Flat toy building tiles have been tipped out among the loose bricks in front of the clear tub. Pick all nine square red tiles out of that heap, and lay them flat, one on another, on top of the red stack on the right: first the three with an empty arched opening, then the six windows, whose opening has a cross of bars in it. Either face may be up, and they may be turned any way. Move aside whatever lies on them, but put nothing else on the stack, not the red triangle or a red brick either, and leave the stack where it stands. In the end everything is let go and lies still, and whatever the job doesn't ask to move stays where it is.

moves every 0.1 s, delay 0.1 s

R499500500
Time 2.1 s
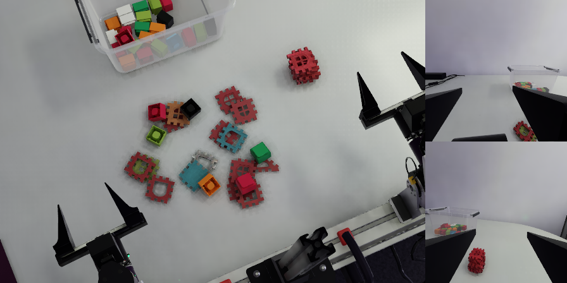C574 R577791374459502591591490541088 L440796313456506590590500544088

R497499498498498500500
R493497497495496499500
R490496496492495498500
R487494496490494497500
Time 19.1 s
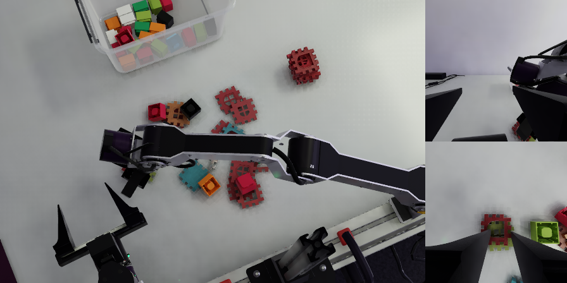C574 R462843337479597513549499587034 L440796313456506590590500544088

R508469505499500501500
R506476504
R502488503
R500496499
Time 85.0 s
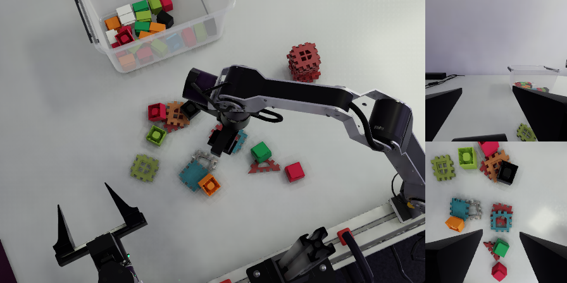C574 R510831352499600500547500588063 L440796313456506590590500544088

R500509500500500499500
R500516499
R501528498
R502535498
R503531497
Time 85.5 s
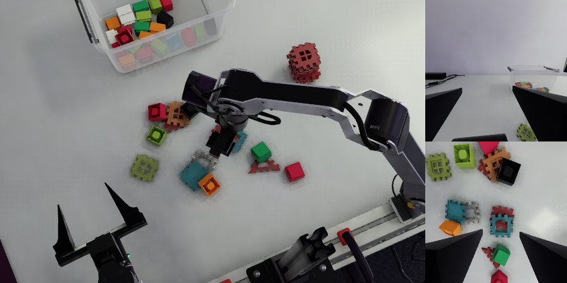C574 R509837352498600500547501588063 L440796313456506590590500544088

R504525497
R502514498
R501507499
R500503499500501499471
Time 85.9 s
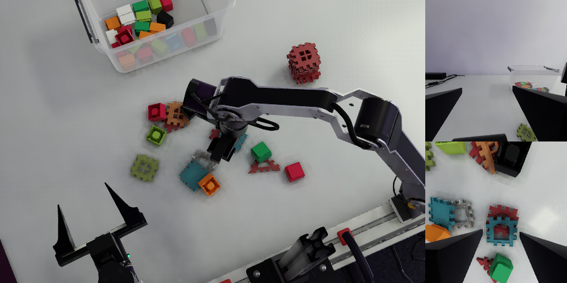C574 R510844351500600500547500588063 L440796313456506590590500544088

R500502499500501499471
R500501499500500499483
R500500499500500499483
R500492499500500499483
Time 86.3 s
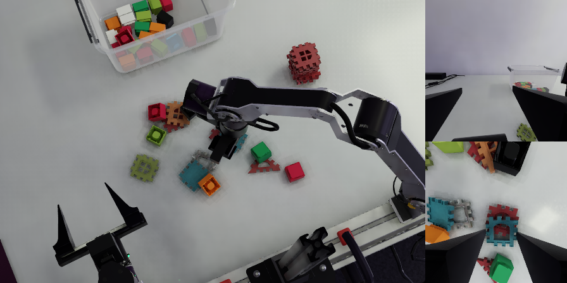C574 R510845351500600500548500588052 L440796313456506590590500544088

R500484499
R499475500
R497468501
R496476502
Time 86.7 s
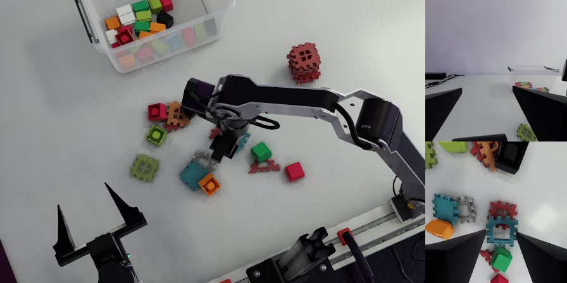C574 R511838351503600499547500588052 L440796313456506590590500544088

R496487502
R499495501
R500497500
R500498500
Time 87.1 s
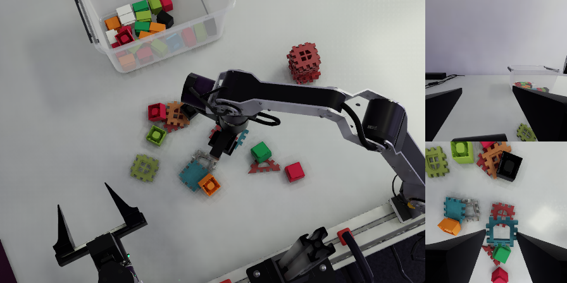C574 R510836351501600499547500588052 L440796313456506590590500544088

hold
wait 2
R507501512500493501490
R514505525501486501490
R519508533501485501490
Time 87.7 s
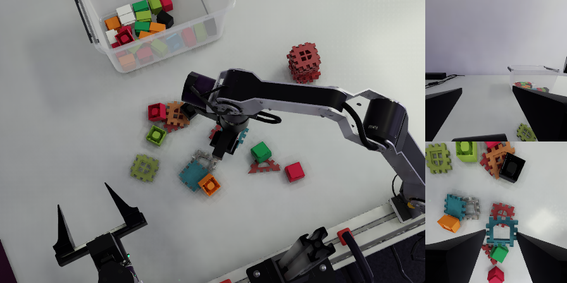C574 R510835353500600500539500592052 L440796313456506590590500544088

R521510533500484500490
R520513531500484500490
R519516530500484501490
R515521521500490500490
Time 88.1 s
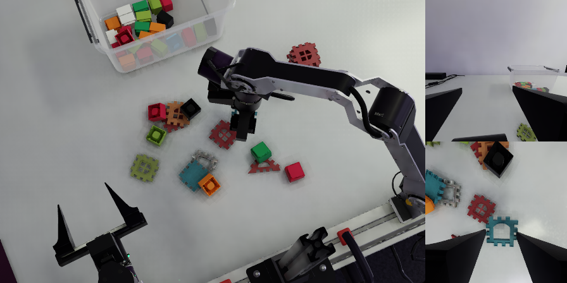C574 R517839366499600502509498600052 L440796313456506590590500544088

R511524512499497499490
R507519504
R505511501
R503505501500500500514
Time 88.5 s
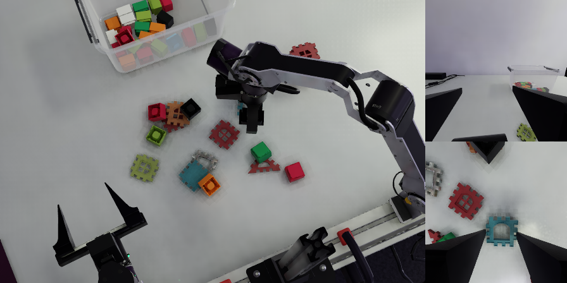C574 R519844369499600502506499600052 L440796313456506590590500544088

R502504501500500500512
R502497500499500500509
R502490500
R497479495
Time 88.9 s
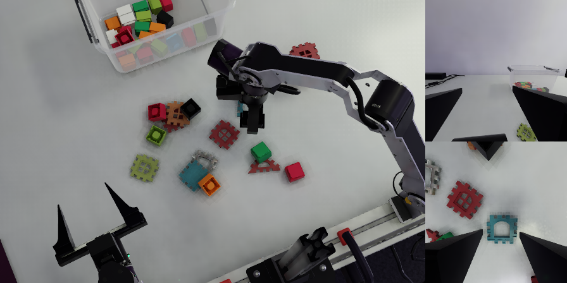C574 R520844369500600501506499600063 L440796313456506590590500544088

R490470492
R490478494
R493490497
R498498498
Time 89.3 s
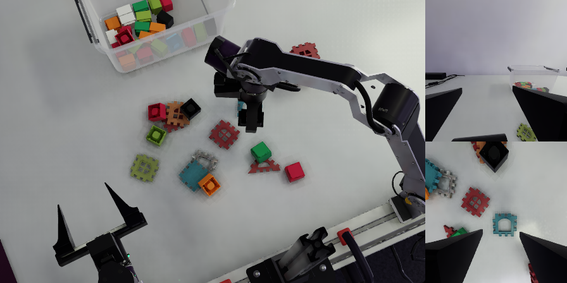C574 R519837367499600501507499600063 L440796313456506590590500544088

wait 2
R498500498
R496500496500504500500
R493500494500510500500
R490501491500514500500
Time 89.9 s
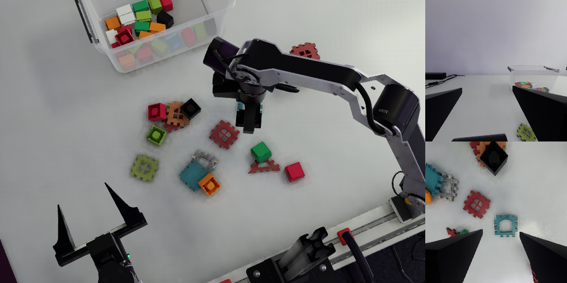C574 R517836366499600501514499599063 L440796313456506590590500544088

R488502489499516499500
R486503486499518499500
R485503485500520499500
R485503484500519499500
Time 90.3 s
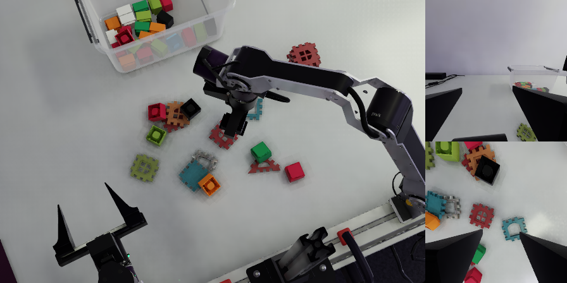C574 R513836362499600501539500592063 L440796313456506590590500544088

R486503484499518499500
R487503485499517500500
R489503487500514499500
R492502490500511499500
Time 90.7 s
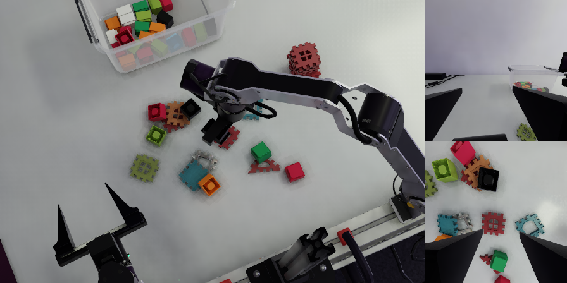C574 R508836357500600500563500578063 L440796313456506590590500544088

R495502493500506500500
R498502497
R499502499
hold
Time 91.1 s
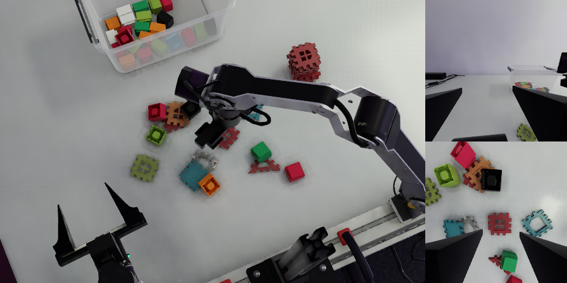C574 R506836354500600500568500573063 L440796313456506590590500544088

R500502500
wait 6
R499510498
R498520496500499499500
R500525496
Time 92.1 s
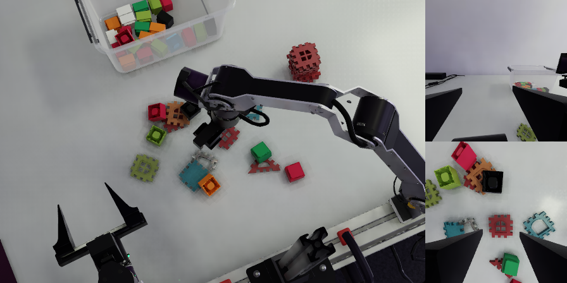C574 R505838354498600501568501573063 L440796313456506590590500544088

R503527496
R503517498
R503508499
R502502500500500500471
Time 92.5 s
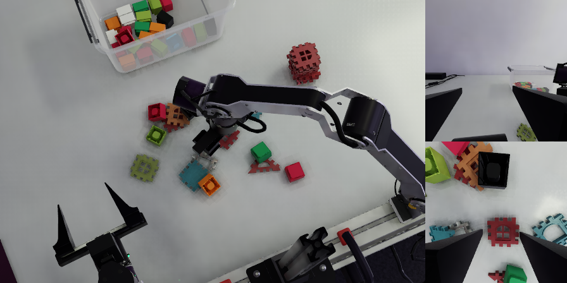C574 R505846353500600500568500573063 L440796313456506590590500544088

R501500500500500500471
R501499500500500500483
R501499500500500500483
R501489500500500500483
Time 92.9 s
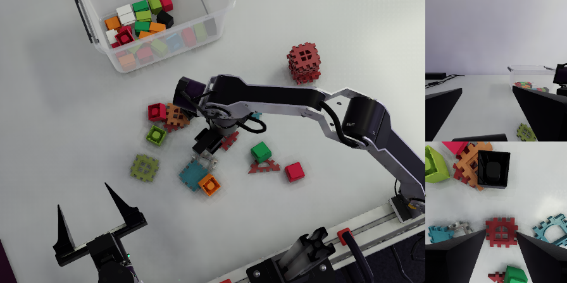C574 R505846353500600500568500573052 L440796313456506590590500544088

R501479500
R504468507
R506463513501501502490
R504473512501502502490
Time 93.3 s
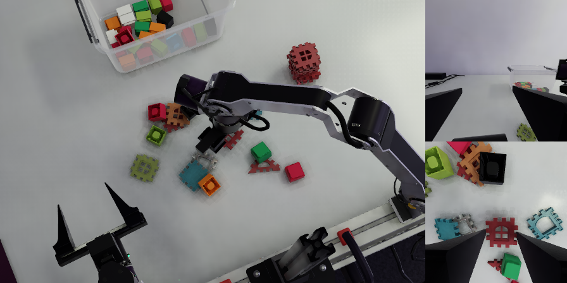C574 R508840353503600499567499574052 L440796313456506590590500544088

R500486508
R499495504
R500498502
R500498502
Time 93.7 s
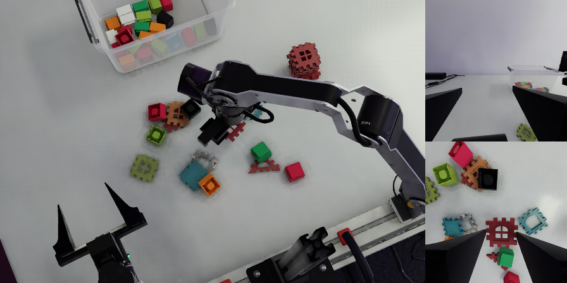C574 R508835355501600500568500573052 L440796313456506590590500544088

R500499502
R500499502
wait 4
R508488507500504500490
R517476515500508500490
R527463526501514502490
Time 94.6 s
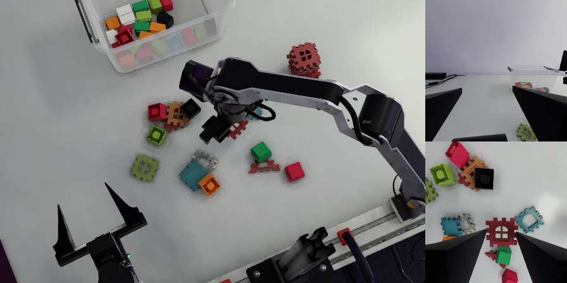C574 R512832357502600499571499570051 L440796313456506590590500544088

R533458533502518502490
R534466532502517502490
R531476528501514502490
R529483525501512501490
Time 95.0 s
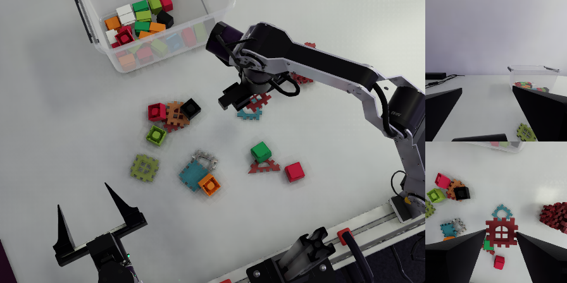C574 R523819369500600501584499554051 L440796313456506590590500544088

R521489517500509500490
R522494518500509501490
R526497522500510501490
R531497526500512500490
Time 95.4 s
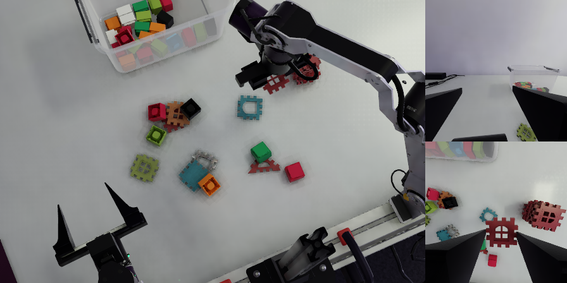C574 R531817375500600501589499545052 L440796313456506590590500544088

R522498519500509501490
R522501518500508501490
R526505521500507500490
R529506524500508500490
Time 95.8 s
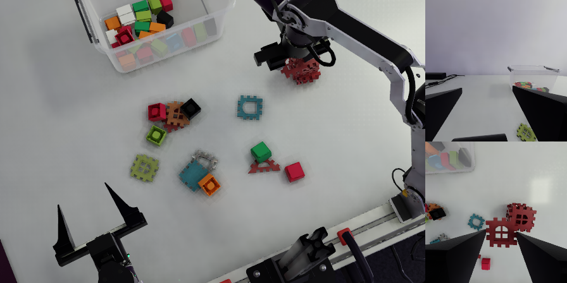C574 R540816383500600501594499535052 L440796313456506590590500544088

R522513518500506501490
R513520511
R507516503
R502508499
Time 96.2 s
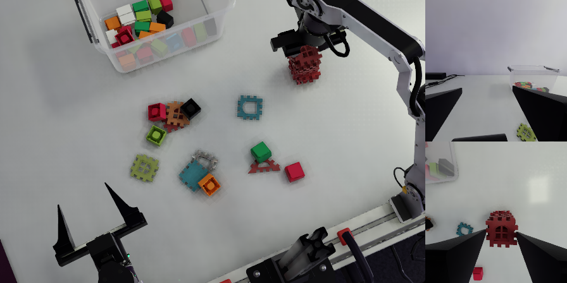C574 R548820390500600503596500529051 L440796313456506590590500544088

R500503498499500500514
R499503499500500500512
R499496499500500500509
R499489499
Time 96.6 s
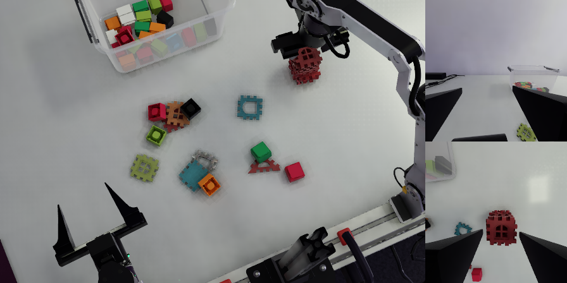C574 R548821390500600502596499529062 L440796313456506590590500544088

R494479497
R487472496500499501500
R488479498
R492491499
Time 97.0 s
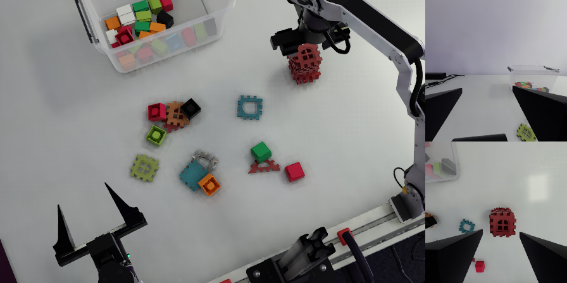C574 R546813389500600501596499529063 L440796313456506590590500544088

R497498499
R498499498
R498499498
R498500499
R498500499
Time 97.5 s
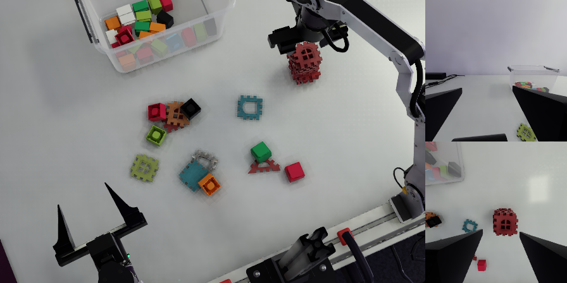C574 R546813389500600501596500529063 L440796313456506590590500544088

hold
hold
hold
hold
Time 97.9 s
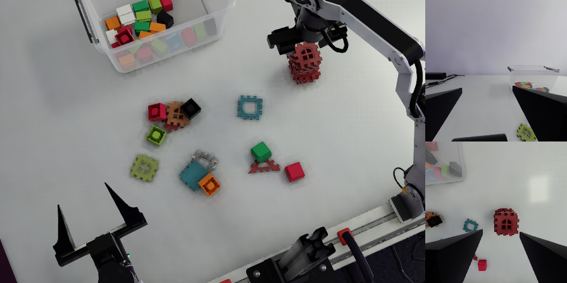C574 R545813388500600501596500530063 L440796313456506590590500544088

R495501500500499500500
R482503500500496501500
R464507499499492501500
R447513495499489501500
R433520488498486502500
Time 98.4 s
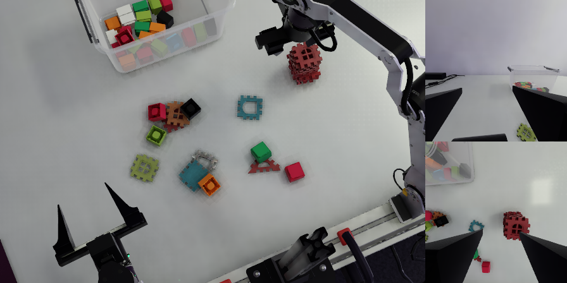C574 R534814389497600502593502537063 L440796313456506590590500544088

R425526479497484502500
R424531471497483501500
R427534464497483501500
R434536459496484501500
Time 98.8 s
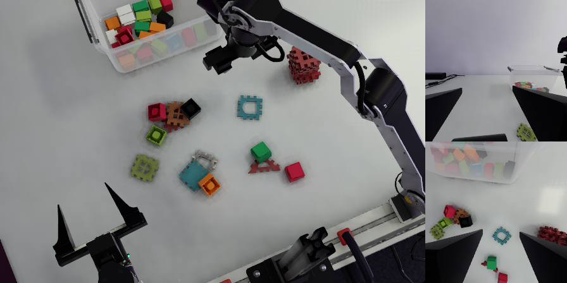C574 R505822380493600498583507555063 L440796313456506590590500544088

R445534460497486500500
R460528466498489499500
R476520476498493499500
R490511489499497500500
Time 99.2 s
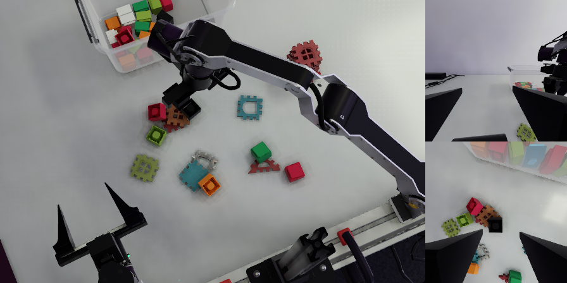C574 R489830368492600494574509566063 L440796313456506590590500544088

R498505498
R501501502
R501501501
hold
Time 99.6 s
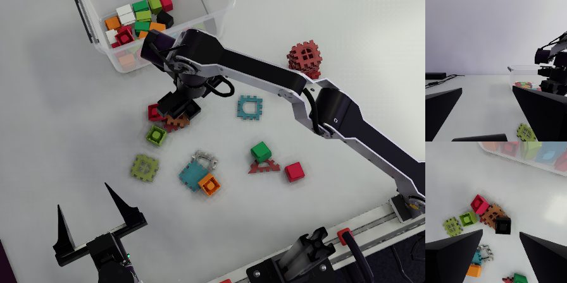C574 R488832366493600493573510568063 L440796313456506590590500544088

hold
R500499502
hold
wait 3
R500510499501501498480
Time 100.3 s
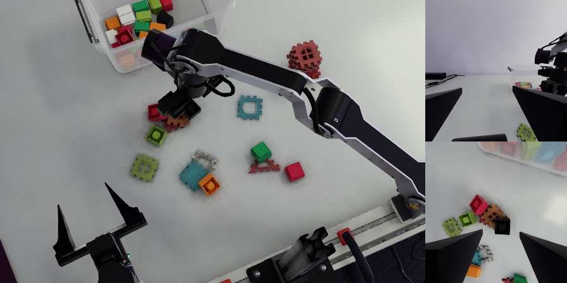C574 R488832366493600494573510567063 L440796313456506590590500544088

R500520497502501497480
R500526496501500497489
R502530494
R502521495
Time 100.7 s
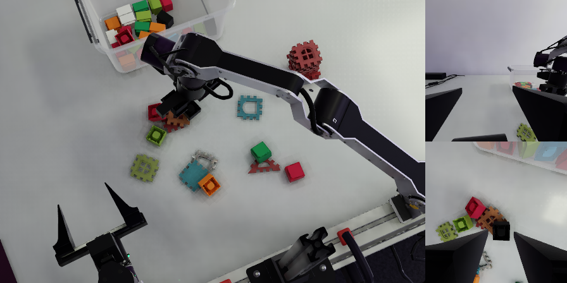C574 R487837367493600496575508566043 L440796313456506590590500544088

R502511496
R500504498500500499469
R500502498500500500469
R500501498500499500482
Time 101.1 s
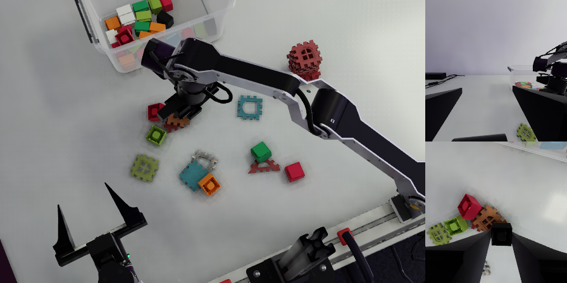C574 R488841367494600495575508566031 L440796313456506590590500544088

R499500498500499499482
R499491498500499499482
R499484498
R499476500
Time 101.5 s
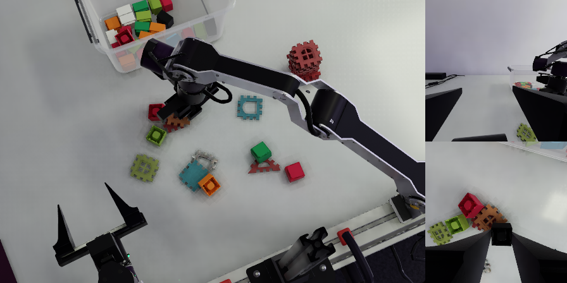C574 R488839366496600495575507566031 L440796313456506590590500544088

R499471500
R498479501
R498490501
R499498500
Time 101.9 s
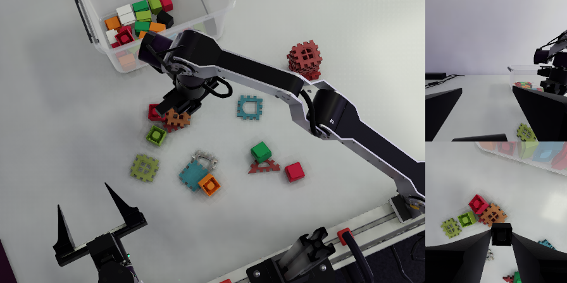C574 R488832366495600495575507566031 L440796313456506590590500544088

hold
hold
R509507505501502498490
R517514511502503496490
R521521512502504493490
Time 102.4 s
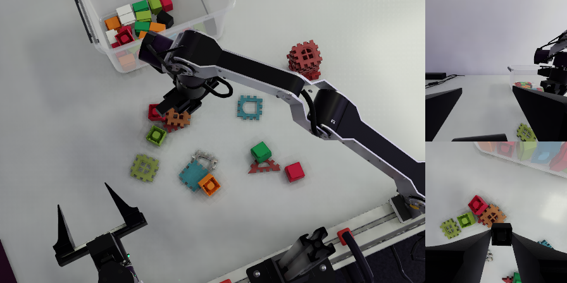C574 R489833367496600496575505566031 L440796313456506590590500544088

R521525512503505493490
R512522507502504496490
R507519502500502497490
R502511502
